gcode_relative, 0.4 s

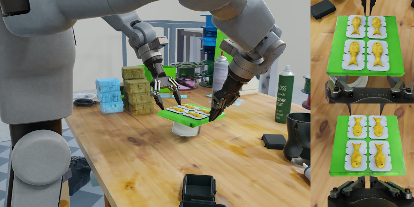R 506 -122 97, -14 49 -86, 96 27 0, 10. L 455 52 92, 15 -52 -84, -96 -29 1, 81. Camera -40 -910 413, 39 88 -27, 91 -41 -1

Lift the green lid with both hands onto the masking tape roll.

T1 G91 G1 X8.0 Y16.5 Z-0.9 A0.0 B0.0 C0.0 S9.7
T2 G91 G1 X7.7 Y16.4 Z-0.3 A0.0 B0.0 C0.0 S79.8
